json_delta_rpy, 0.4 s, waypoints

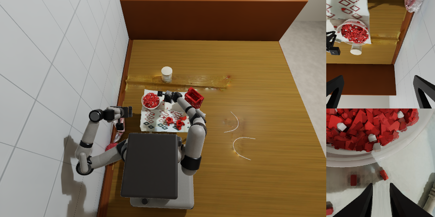R 554 -3 27, 17 41 -90, 98 -11 13, 22. L 281 258 352, 55 0 -83, -1 100 -1, 90. Camera -194 -30 1315, 46 3 -89, 3 -100 -2

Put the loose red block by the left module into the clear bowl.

{"right": {"position": {"x": 6.1, "y": 8.3, "z": 7.8}, "rotation": {"roll": -3.6, "pitch": -1.1, "yaw": 3.1}}}
